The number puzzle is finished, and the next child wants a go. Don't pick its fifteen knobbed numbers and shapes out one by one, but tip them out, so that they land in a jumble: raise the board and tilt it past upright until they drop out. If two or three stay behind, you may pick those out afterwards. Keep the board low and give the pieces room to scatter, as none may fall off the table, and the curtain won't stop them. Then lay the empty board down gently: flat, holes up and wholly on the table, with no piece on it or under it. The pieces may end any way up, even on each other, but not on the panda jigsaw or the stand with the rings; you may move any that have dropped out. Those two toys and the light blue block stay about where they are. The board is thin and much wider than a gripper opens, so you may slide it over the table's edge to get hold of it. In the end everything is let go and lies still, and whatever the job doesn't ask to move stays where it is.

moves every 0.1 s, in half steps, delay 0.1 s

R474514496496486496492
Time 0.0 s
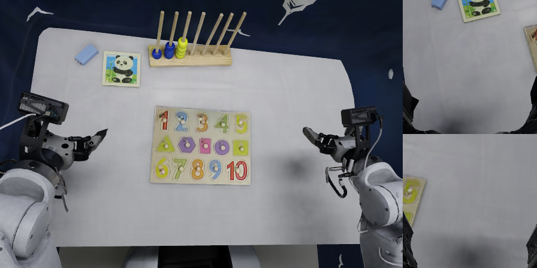C573 R611667302485558580598499520121e636660181 L463662292518559579598499479120e472653172

R449528491494474492492
R436534490492466490486
R433536490492464490490
R437534492491466489487
R437534492491466489491
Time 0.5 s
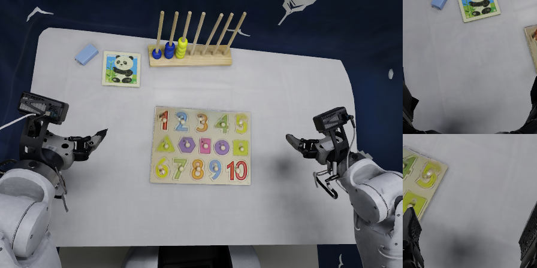C573 R597675299469565569588493546102e639659186 L463662292518559579598499479120e472653172

R439532493492466490487
R439534493491466489491
R440534491491464489487
R439530493492464490491
R442532493492466490487
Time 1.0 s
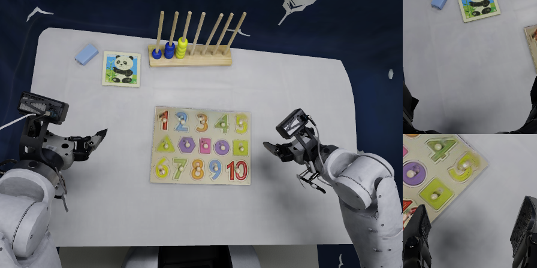C573 R581683297455573552569491572082e640658196 L463662292518559579598499479120e472653172

R442532493491466489491
R439530493491466489487
R437528494492466490492e491486560
R437530492491466492487e490484561
R442532493491464489491
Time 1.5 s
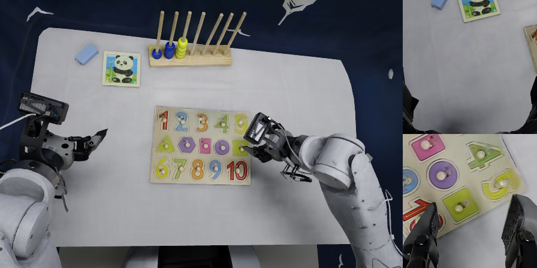C573 R566691294449580531542493590064e636656208 L463662292518559579598499479120e472653172

R440532494491464489487
R436530493492466490491
R442530493492470490486
R449524494494474492491e484470559
R460520496495478493495e496466555
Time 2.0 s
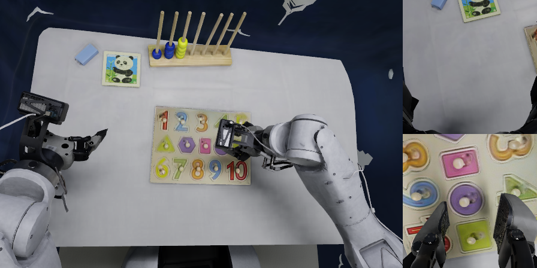C573 R551699291449586510515498599044e629652221 L463662292518559579598499479120e472653172

R485512502500486494500
R486510501498490496491
R479510497497490497491
R477510495497490497494e496476531
R483508498497492497500e503474532
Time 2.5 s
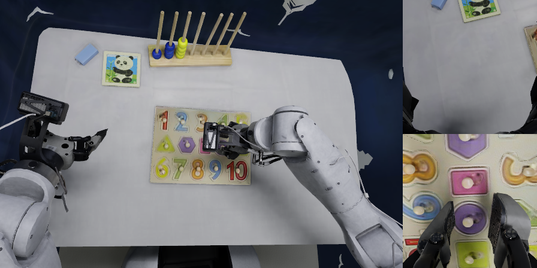C573 R545702290451587502504500600035e627647229 L463662292518559579598499479120e472653172

R494508503500492494500
R490508502500492497500
R484506496499492499500
R486506498499494499500e495482520
R492504500e501484517
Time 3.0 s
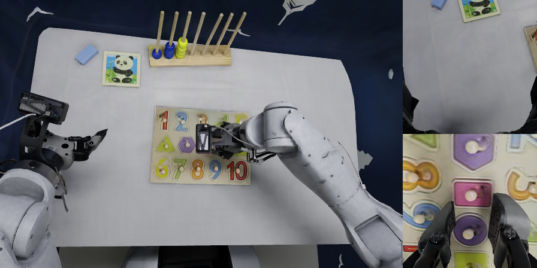C573 R542704289453588498498501600035e626644233 L463662292518559579598499479120e472653172

R503502503
R504502501
hold
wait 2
R501514499500500500495
R500526497500500500495
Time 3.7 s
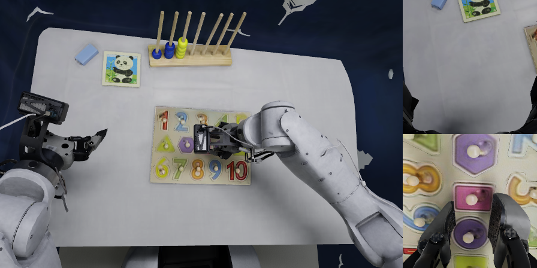C573 R542704290453588499497500600033e626642235 L463662292518559579598499479120e472653172

R501536493499500499491
R499538489499500499494
R500524492499500499472e503494506
R500510494499500499475e506492508
R504502501501498499487
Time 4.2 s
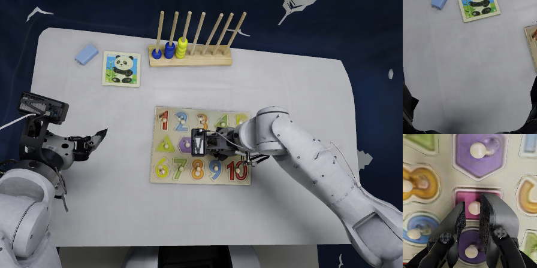C573 R542711289454589498497501600008e626643234 L463662292518559579598499479120e472653172

R503502503500500500494
R503502500500500500494
R503502500500500500494
R522500493500510500494
R545500487500520500494
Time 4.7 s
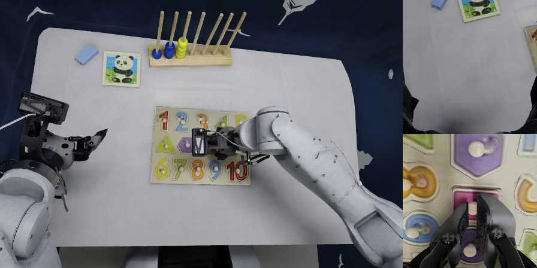C573 R544710289454589500500500600008e629643233 L463662292518559579598499479120e472653172

R561502477500526500494
R567500474500530500494
R551500476499522501494
R551502476499522501494
R560500476499530501494
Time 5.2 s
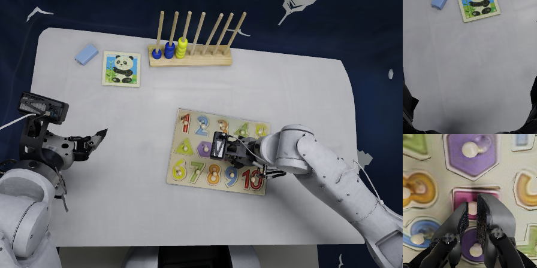C573 R558710285455589511523500597008e643646224 L463662292518559579598499479120e472653172

R553502478499524501494
R553500478500524500494
R560500476500528500494
R553500478500522500494
R551500476499524501494
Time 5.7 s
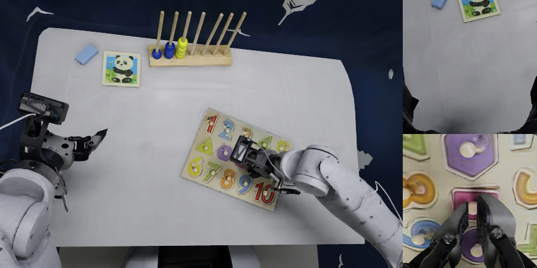C573 R571711280459589520543500590008e653646214 L463662292518559579598499479120e472653172

R560500473499530501494
R551502476500524500494
R550500472500522500494
R558500469499528501494
R551500474500524500494
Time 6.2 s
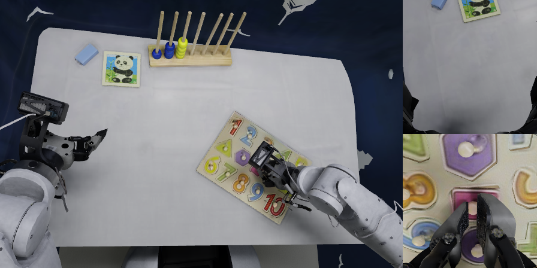C573 R585711275464589529563500578008e663643203 L463662292518559579598499479120e472653172

R548500471500524500494
R555500463499528501494
R550500469500522500494
R548500468500522500494
R553500462500528500494e527472449
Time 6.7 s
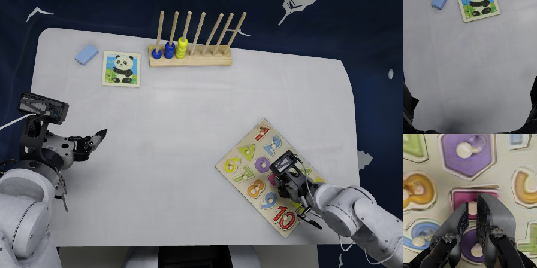C573 R599710268472588537580500559008e672636192 L463662292518559579598499479120e472653172

R547502467499524499494e522476458
R545502463499524501494
R553500459499530501494
R546502464499522499494
R543500461500522500494
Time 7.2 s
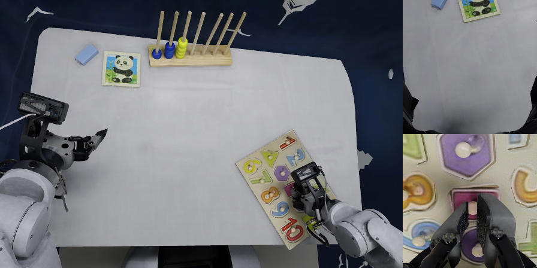C573 R612711259482589543592500539008e678628183 L463662292518559579598499479120e472653172

R553500456500530500494
R545502463499522499494
R537502466497518500494
R537500469499520501494
R537500469500518500494e506478467
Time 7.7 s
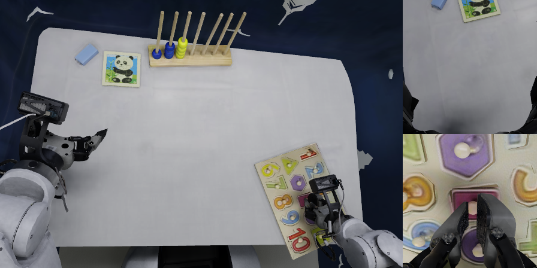C573 R623711251491588546598501519008e682620178 L463662292518559579598499479120e472653172

R529500475500516500494e500488467
R518500484500510500494
R512500487500508500494
R514500488500508500494
R514500488499508501494
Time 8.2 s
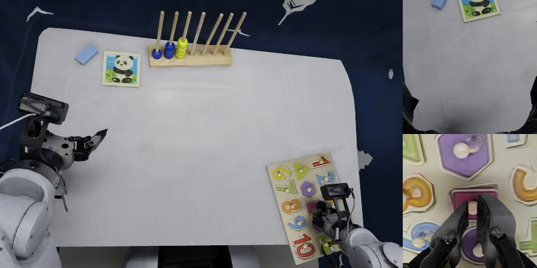C573 R628711247496588547600500509008e683617172 L463662292518559579598499479120e472653172

R512500490499508501494e493500475
R512498490500508500494e493504472
R509498490500508500494
R511500491500506500494
R506500497
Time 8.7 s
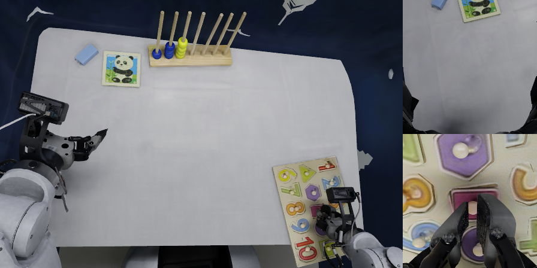C573 R631711245498589546600500503008e682616169 L463662292518559579598499479120e472653172

hold
hold
hold
R500498500501500501518
R500498500500500500518
R500500500500500500514
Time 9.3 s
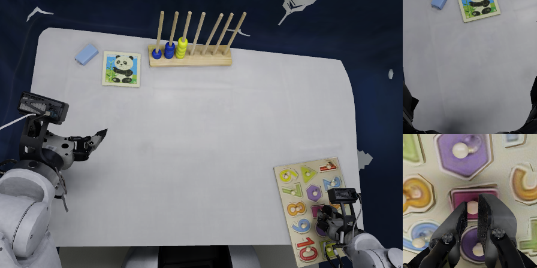C573 R632711245499589546600500503022e682616168 L463662292518559579598499479120e472653172

hold
hold
hold
hold
R501476490503508506506
R501450482509516511506
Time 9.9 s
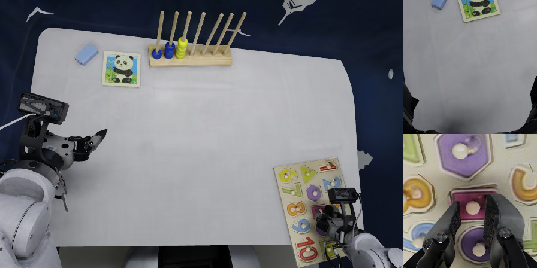C573 R631709245498588548600502501026e681614164 L463662292518559579598499479120e472653172

R507452469512522516506
R515466460511526521500
R523484454510530522500e436474377
R523492456511530524500e425476386
R526498456511530524500
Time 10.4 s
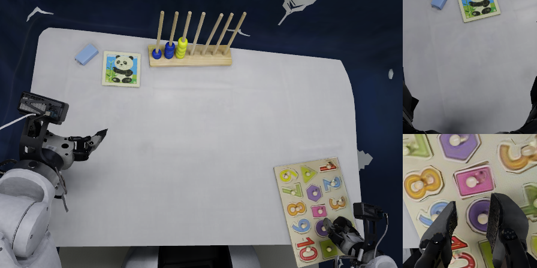C573 R633700237493581559596522481031e671607143 L463662292518559579598499479120e472653172

R529500456512528522500
R530502455511528524500
R529504453510526525500e419478434
R530504455511526524500e415486442
R532504456510528525500
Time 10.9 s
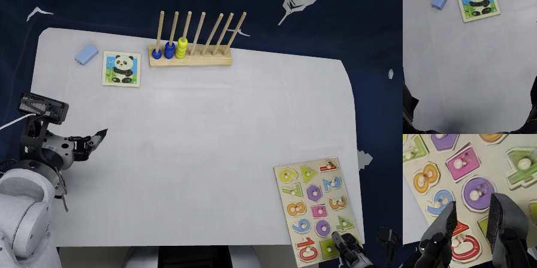C573 R638699227489570570581547466031e654602125 L463662292518559579598499479120e472653172

R529504456508524527500
R529506456508522527500e439496472
R528508455508522527500e435506473
R529506459510524528500
R527508462510520528500
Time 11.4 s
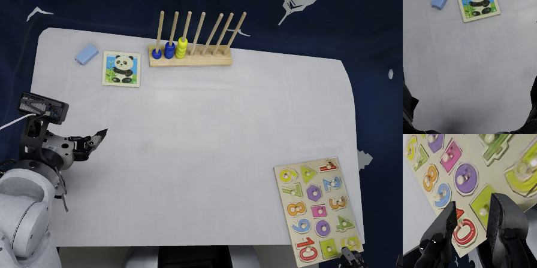C573 R643699218486560579558570457031e641601119 L463662292518559579598499479120e472653172

R525512461508518529500e469518493
R522518464507518531500e467528494
R523518472510520531500
R518528481510516528500
R509536484505512527500
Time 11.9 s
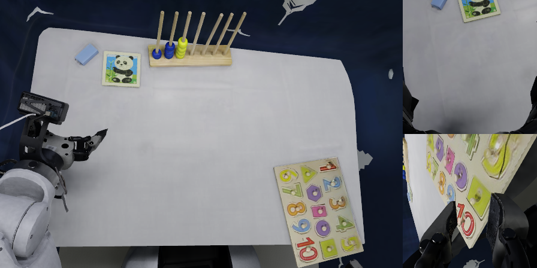C573 R648703210484548586529586457031e636605118 L463662292518559579598499479120e472653172

R504530493505508521500e495538509
R500524497503506514500e486536506
R503520503503506511500
R503518503503504508500
R500518500503502508500
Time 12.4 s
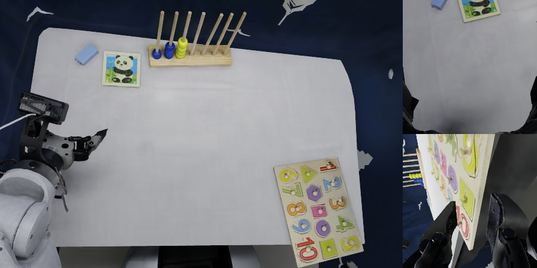C573 R649709209483543589515590459031e636613120 L463662292518559579598499479120e472653172

R499516501502504510500
R499516501502504510500e493524507
R499514501502502507500e489522506
R503508503
R503502503
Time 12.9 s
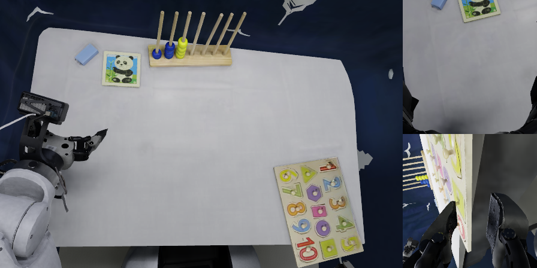C573 R648712209482541590508591460031e636617122 L463662292518559579598499479120e472653172

hold
hold
R498502520
R496504540
R493502553
R490502553
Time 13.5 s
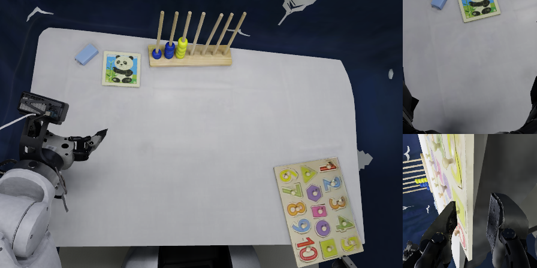C573 R648713214483541590508591460031e636619123 L463662292518559579598499479120e472653172

R491488530511498502493
R496472510520498505493
R501470496522500506484
R500464497523500505487e483512501
R499464501520500505479e477510498
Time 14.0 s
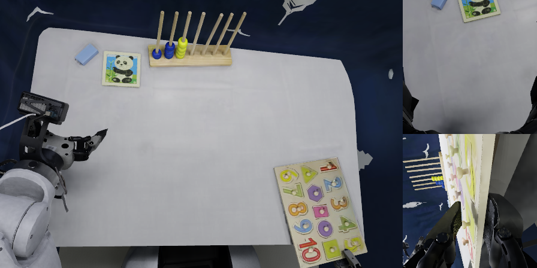C573 R646706217480526595505597475015e636622124 L463662292518559579598499479120e472653172

R503462506519502503485
R503472506510502501492
R501484501504500501494
R502478504503500500494e473502494
R502472507501500499494e467500492
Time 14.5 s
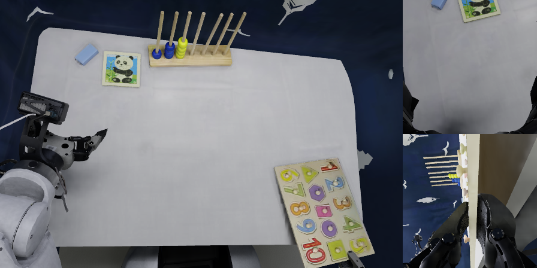C573 R646700218480518596503598482007e632623123 L463662292518559579598499479120e472653172

R501464514
R499456518
R499470513
R500486506e490500499
Re490506502
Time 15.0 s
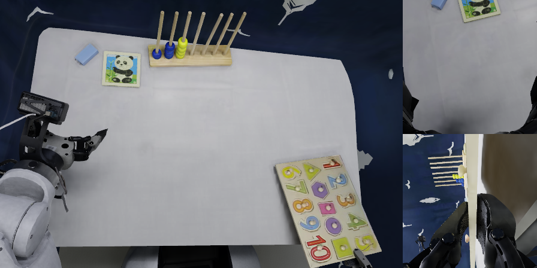C573 R646694220481518596503598482007e628621121 L463662292518559579598499479120e472653172

R502496504
R502496504
R500496503
R500496503
R500496503
R500496503
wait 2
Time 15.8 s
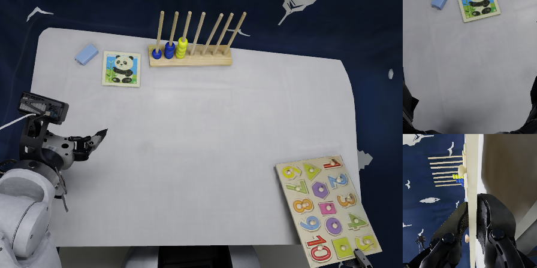C573 R646694221481518597503598483007e628622122 L463662292518559579598499479120e472653172

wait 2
R498492528505496491494
R496484558511490483494
R498484547508492488494
R497484548506494487494
R494486557508492480494e488536519
R491474573515488478494e490546526
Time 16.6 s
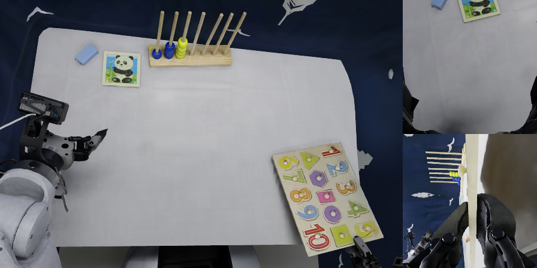C573 R645691233476515596519598490007e628627125 L463662292518559579598499479120e472653172

R489476571515490478494
R486478571513490477494
R485478567513492480494
R482478567513492480494
R476478568515490478494
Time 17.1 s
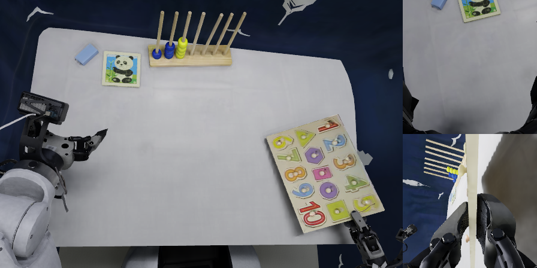C573 R641686249470510595538592503007e627637132 L463662292518559579598499479120e472653172

R476478559513490480494
R470478559515492478494
R466480561517492475494
R468480552516492482494
R466482550515494481494
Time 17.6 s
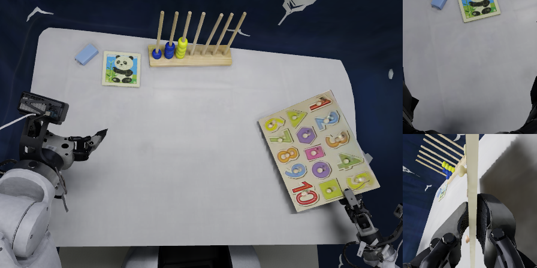C573 R634681264463505593555582517007e625645140 L463662292518559579598499479120e472653172

R459484551516494474494
R465482541513494482494
R462478539516494479494
R452484540518494471494
R463484531515496484494e498510514
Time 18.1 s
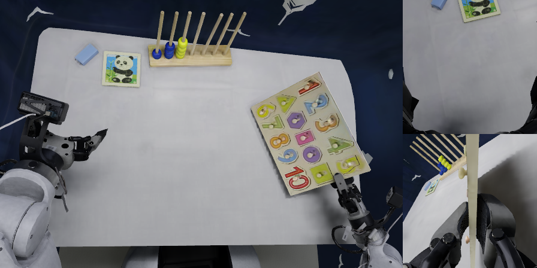C573 R624679273459503591571563530007e620651147 L463662292518559579598499479120e472653172

R463482526515498484494e503504508
R449490524516496471494
R433488520518496468494
R436480520523498469494e487502502
R437484510520498469494e505494488
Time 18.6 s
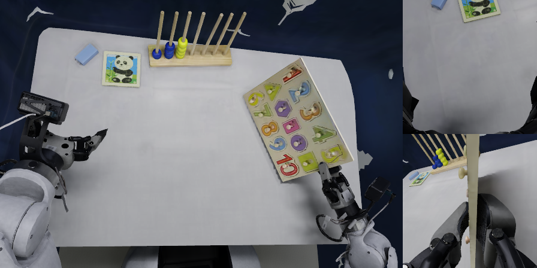C573 R612676280458499591583539539007e615652149 L463662292518559579598499479120e472653172

R433488499518496465494
R437492489517498467494
R441492484518500468494e500484476
R442494480517500467494e509482473
R441498476515496465494
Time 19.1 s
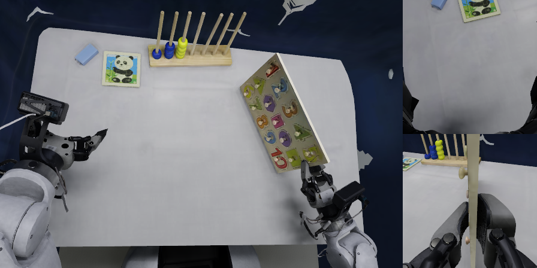C573 R598674278457500590590503543007e615650145 L463662292518559579598499479120e472653172

R444500476517498467494
R448502474517498467494
R465500482509498481494
R470502486509498484494
R471506487510500480494
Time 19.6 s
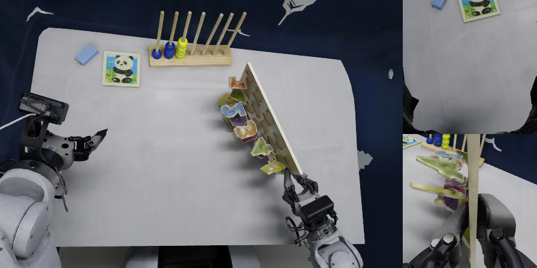C573 R588674274456500590587475543007e616647141 L463662292518559579598499479120e472653172

R467512483508498480494
R478510488505500488494
R483508489505500491494
R484508491505500488494
R483510489504498490494
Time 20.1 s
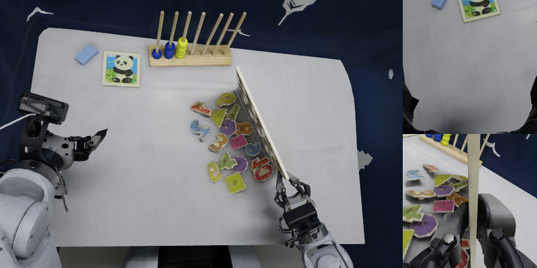C573 R584676272456501590583463541007e616646140 L463662292518559579598499479120e472653172

R483508489504498490494
R484508491504500490494
R484508491504500490494
R488508492504500493494
R493506493
